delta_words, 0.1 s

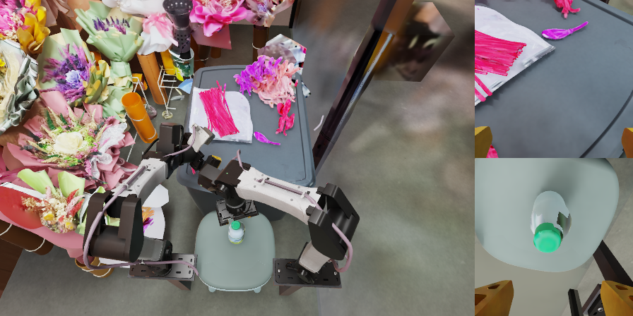R 7 794 289, 6 100 -4, 96 -5 27, 61. L -94 761 516, 62 59 52, 65 -1 -76, 93. Camera 916, 1 84 54, 100 -1 0

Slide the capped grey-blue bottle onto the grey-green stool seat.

R left 7 up 17 away 3 tipaway 2 tipleft 3 open 3 L right 0 tipaway 0 close 1
